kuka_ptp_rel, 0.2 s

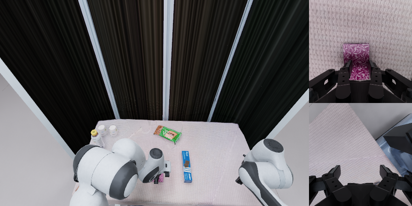R joints 19 -53 -49 -159 -40 113 85, 288 -411 244, 3 2 -100, -79 61 -1, 81. L joints -12 13 -16 -155 14 166 5, 341 46 26, -2 0 -100, -100 1 2, 34. Camera -64 29 1151, 70 3 -72, 3 -100 -2

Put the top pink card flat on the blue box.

R: PTP_REL {A1 -0.46, A2 -0.54, A3 -0.10, A4 0.17, A5 -0.47, A6 -0.73, A7 -1.19}
L: PTP_REL {A1 -0.28, A2 0.40, A3 0.36, A4 0.12, A5 0.34, A6 0.27, A7 -0.25}
L: GRIP(33.9)
